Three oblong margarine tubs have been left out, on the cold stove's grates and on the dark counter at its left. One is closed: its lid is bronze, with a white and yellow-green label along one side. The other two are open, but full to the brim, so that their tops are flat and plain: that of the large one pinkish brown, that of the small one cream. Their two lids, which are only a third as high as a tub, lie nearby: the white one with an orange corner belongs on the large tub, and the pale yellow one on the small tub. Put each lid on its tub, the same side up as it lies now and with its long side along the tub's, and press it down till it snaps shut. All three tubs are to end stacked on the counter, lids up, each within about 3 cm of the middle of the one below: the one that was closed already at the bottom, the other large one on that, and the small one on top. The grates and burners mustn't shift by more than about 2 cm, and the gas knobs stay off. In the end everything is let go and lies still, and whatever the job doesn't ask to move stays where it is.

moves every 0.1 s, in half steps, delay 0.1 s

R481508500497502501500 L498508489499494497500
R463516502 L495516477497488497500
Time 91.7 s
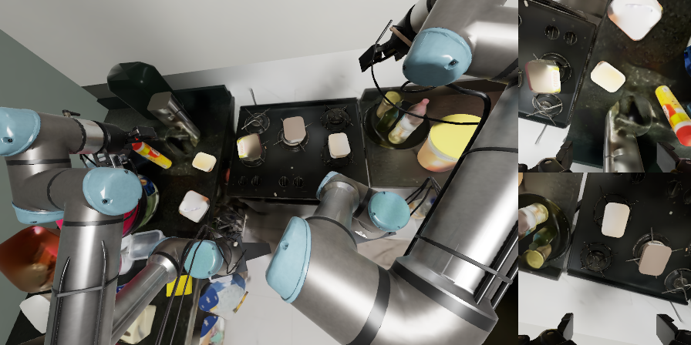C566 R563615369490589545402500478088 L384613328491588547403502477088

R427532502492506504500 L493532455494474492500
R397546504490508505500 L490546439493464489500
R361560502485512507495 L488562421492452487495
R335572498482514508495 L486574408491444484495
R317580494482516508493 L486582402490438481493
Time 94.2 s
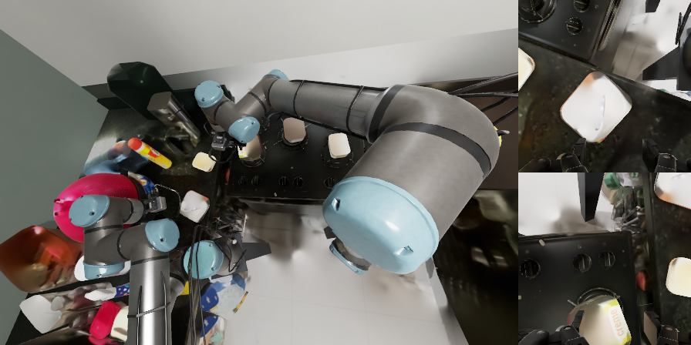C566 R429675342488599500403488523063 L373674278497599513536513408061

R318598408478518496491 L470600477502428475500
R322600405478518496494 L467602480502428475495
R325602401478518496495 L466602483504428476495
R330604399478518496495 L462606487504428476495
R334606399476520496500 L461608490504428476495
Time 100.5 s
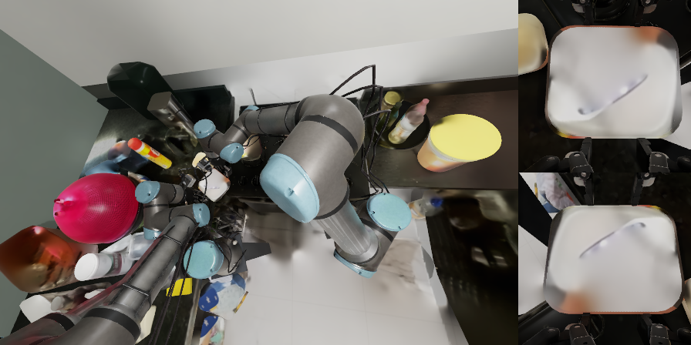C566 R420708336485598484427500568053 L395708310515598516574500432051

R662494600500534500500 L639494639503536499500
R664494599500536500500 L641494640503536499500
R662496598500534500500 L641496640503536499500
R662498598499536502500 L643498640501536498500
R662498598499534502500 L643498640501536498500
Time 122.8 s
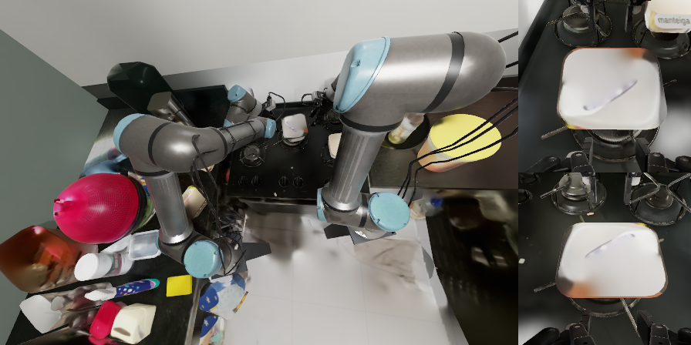C566 R526719400455589498495500600053 L483719397546589502505500400049

R491574497 L504574499
R491566497 L504566499
R484548497 L511548500
R478532496 L517532500
R472518496 L523518500
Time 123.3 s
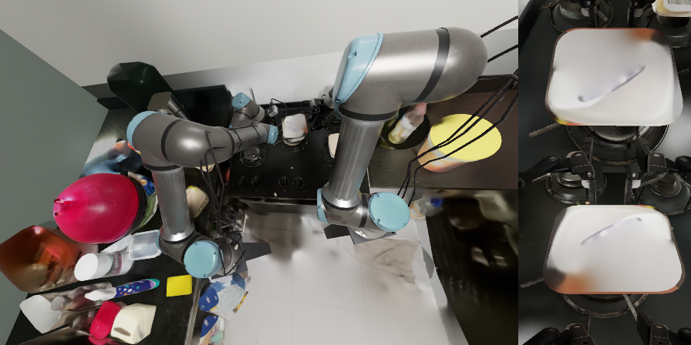C566 R524728400455589498495500600053 L485728397545589503505500400049

R468510495 L529510502
R470504496 L528504504
R472502496 L527502503
R478502496 L520502503
R484502497 L512500502
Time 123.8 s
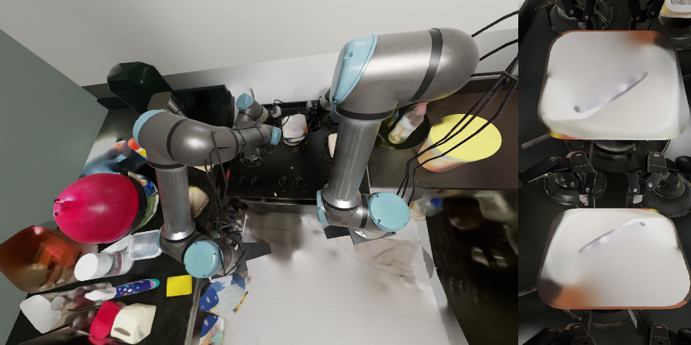C566 R520729399455589497495500600053 L489729397545589503505500400049

R490502499 L508500503
R494500498
R496500499
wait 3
R496500499 L502500501
R494500498 L504500499
R494500498 L504500499
R496500499 L504500499
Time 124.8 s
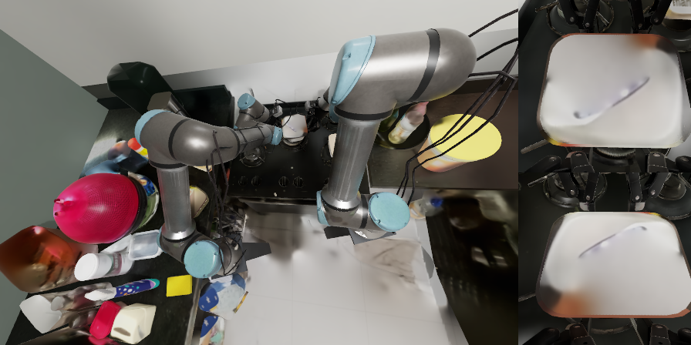C566 R519729399455589497495500600053 L489729397545589503506500400049

L504498499
L504498501
L504498501
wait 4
R498498499 L504496499
R496494499 L504492499
R491476495 L500476494
R486460491500498500500 L495458490
R463440474500492500500 L469438468501494498500
R439428457500488500500 L445426444501490498500
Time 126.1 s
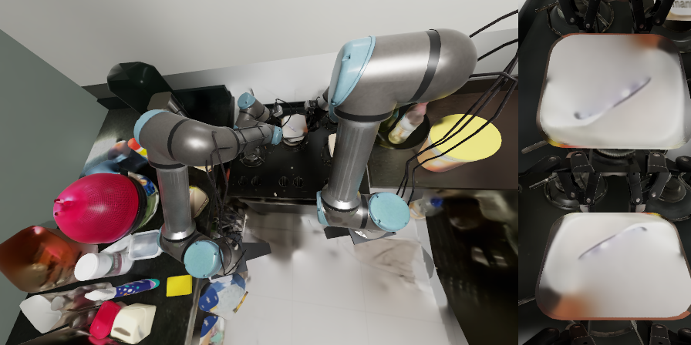C566 R517725398455589497494501600053 L488725396545589503506500400049

R410424436500482500500 L418420420501482498500
R390422421500478500500 L398418400501478498500
R375424411502474501500 L383420386501476498500
R365426403502472501500 L376424377501474498500
R360428399502472501500 L371428373501474498500
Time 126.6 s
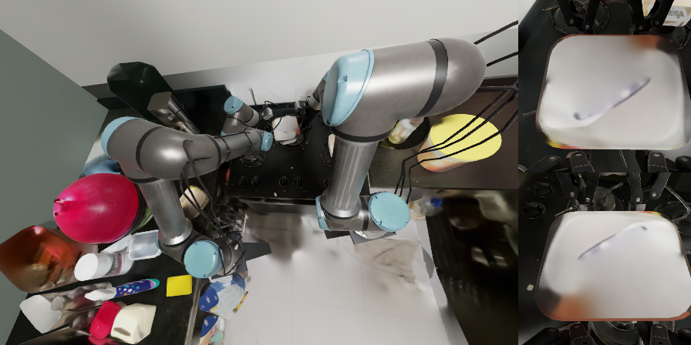C566 R504715388456589492484501599053 L475715384544589507516500401049

R357430396499472502500 L368432370501472498500
R355434395499472502500 L366434369501472498500
R354436393499472502500 L365436367501472498500
R351436394499472502500 L364438369501472498500
R349438393502470501500 L365440367503472499500
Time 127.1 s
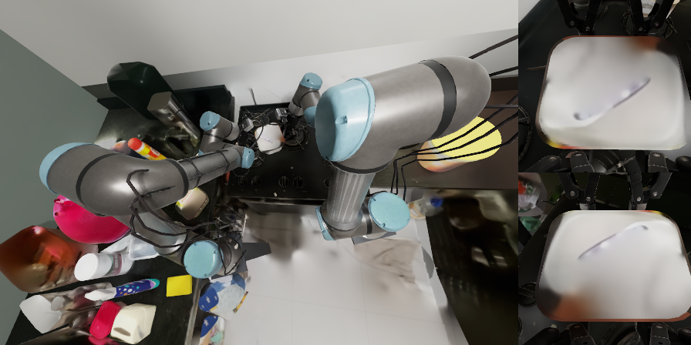C566 R480705371457589485469501595053 L452705362543589514531500405049

R349440393502470501500 L365442367503472499500
R347440392502470501500 L365444367502472501500
R348442391500470500500 L363446366500470500500
R346442390499470502500 L363448366500470500500
R346444390499470502500 L364448364501470498500
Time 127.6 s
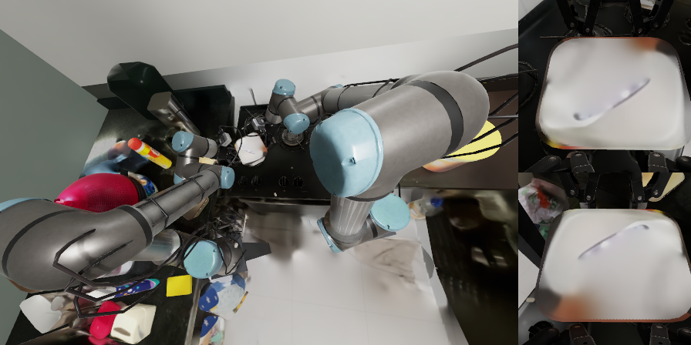C566 R460698357460589480456501590053 L434697344540589520544500410049

R344446389499470502500 L364450364501470498500
R343450387499470502500 L364452364501470498500
R343452387500470500500 L364456362501472498500
R341454386500470500500 L364458362500470500500
R341456386500470500500 L362460362500470500500
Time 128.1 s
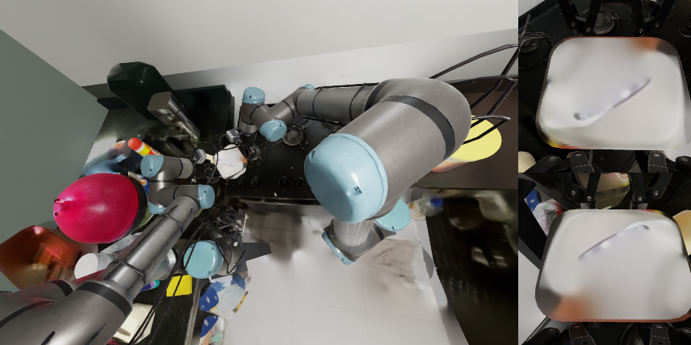C566 R434690339464589473441501581053 L410689322537589526559500419049

R340460383500470500500 L364464362502470501500
R340464383500470500500 L365466361502470501500
R338468383500470500500 L365472361503470499500
R338474383499470502500 L365476361501470498500
R338484383499470502500 L366486363501470498500
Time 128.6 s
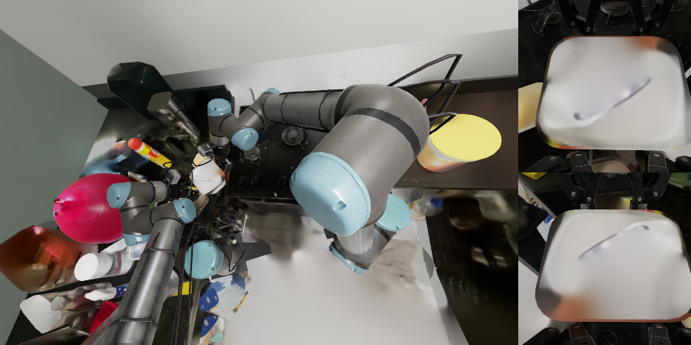C566 R413685324468589468431501572053 L391685304532589531570500428049

R340494383501470503500 L367494366501470498500
R357520396499474502500 L384520380500474500500
R373544408500476500500 L397544395502478501500
R411566434500484500500 L429566426502484501500
R443582456500488500500 L455582452503490499500
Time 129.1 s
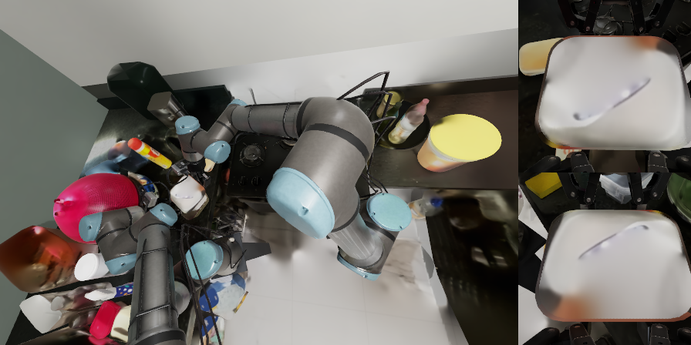C566 R391688309473589464421501562053 L373687286528589535579500438049

R468578476500494500500 L478580473501494498500
R483572488 L492574487
R492550493 L498552493
R495532496 L501534496
R497518497 L503518497
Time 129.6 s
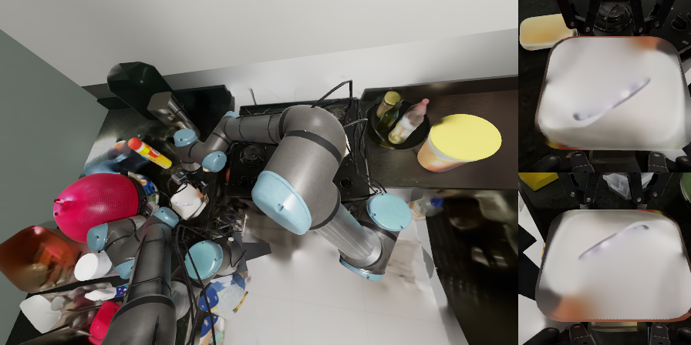C566 R388698306474589463420501560053 L370698283527589536580500440049

R499508497 L503510499
L503504499
L503502499
hold
hold
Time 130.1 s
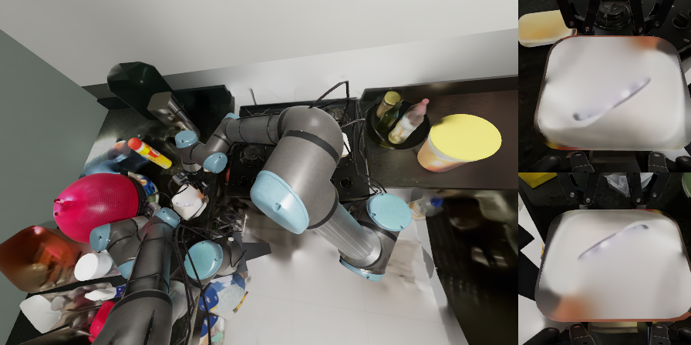C566 R388699306474589463420501560053 L370699283527589536580500440049

R506500506 L497500490
R512500515 L491500484
R520494526 L483494471
R528488540 L473488463
R527460537 L478462467
R522434529 L485440476
R534396525502502501500 L508400494502502501500
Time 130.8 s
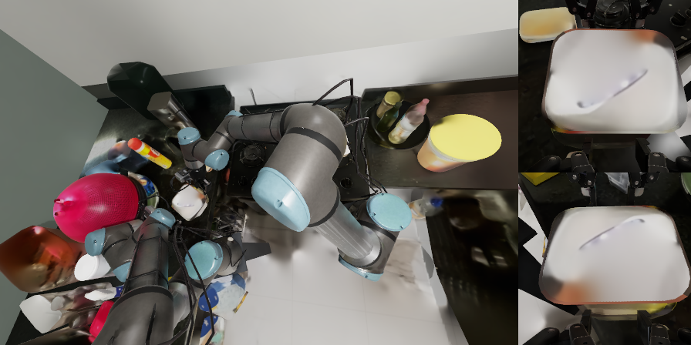C566 R391698309474589463420501560053 L367696278527589536580499440049

R546364525502504501500 L531368509502506501500
R583354534504510501500 L570362531502512501500
R619358542504516499500 L603364550503516499500
R656386551505522498500 L638390566503520499500
R682412556506524496500 L660416576503524499500
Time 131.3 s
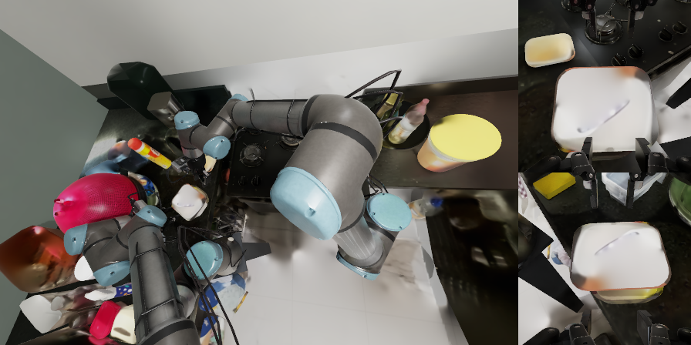C566 R404677314472590465423501564053 L378676284530589535576500435049

R699442560506526496500 L676444584503526499500
R709462562506528496500 L685466587503528497500
R713482563506528496500 L691488589501528496500
R716496562506530496500 L694500593503528497500
R716510562506530494500 L696512593501528496500
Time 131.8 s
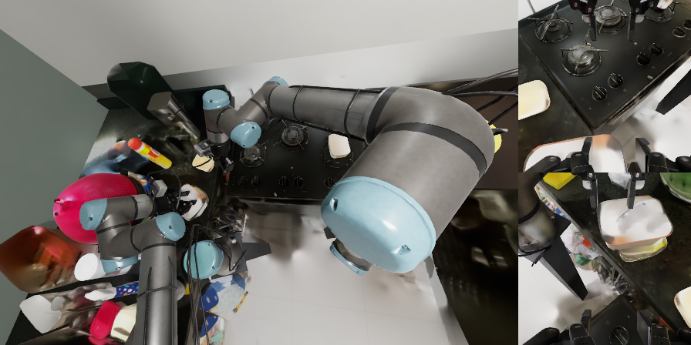C566 R434671324469591472434501575053 L405671298535588532566500425049

R716518562506530494500 L698520594503530497500
R716526562506530494500 L701528593501530496500
R714530561505530493500 L701534593501530496500
R712536561505528493500 L701540593501528496500
R710540560505528493500 L699544592501528496500
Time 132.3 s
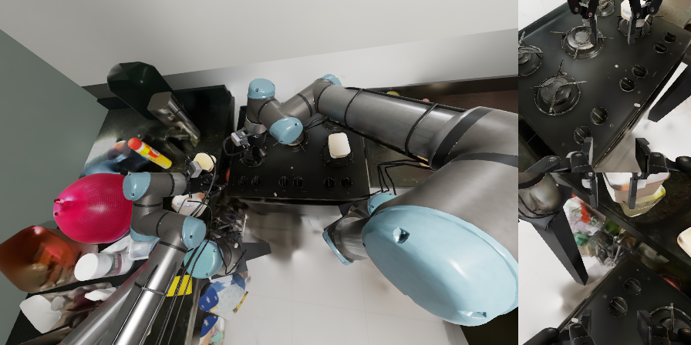C566 R466675333468593479446500584053 L434674313541587527554500416049

R708544559504528495500 L699548592501528496500
R708546559504528495500 L697552591501528496500
R706550559504528495500 L698552594503528497500
R705552556503528492500 L696556593503528497500
R703554555503528492500 L696558593503528499500
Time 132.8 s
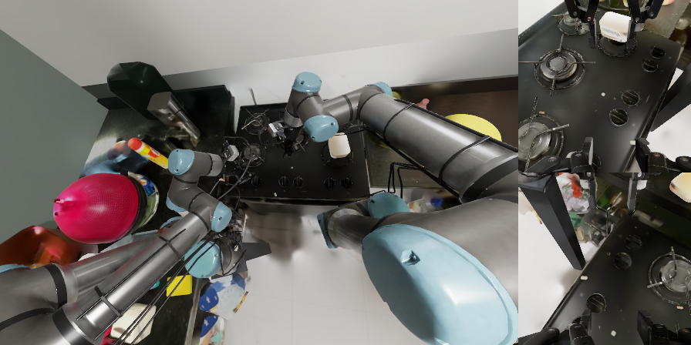C566 R494681342468594485457500590053 L461681326546586521542500409049

R701556555503528492500 L694560593501528498500
R699558556503528492500 L694564593501528498500
R697560555503528492500 L692566592501528496500
R697562555503528492495 L693568590501528496500
R695564555502528494495 L693570590501528496500
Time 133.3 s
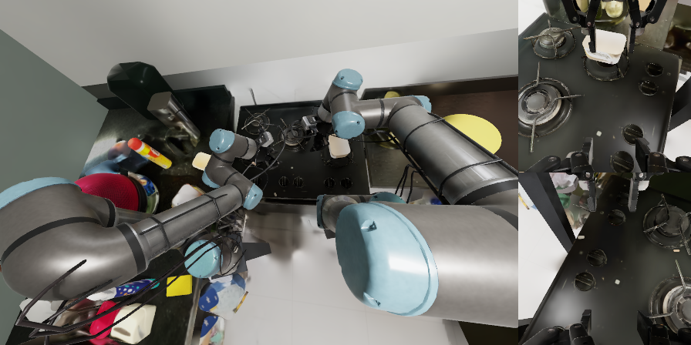C566 R526691351470595491473500596053 L493691342550585514527500404049

R695568555502528494495 L691572589501528496500
R693570554500528494490 L691574589501528496500
R689574553500526494500 L687578588501528496500
R685576553500526494500 L685580587501526498500
R670576548500524494500 L669580579501524498500
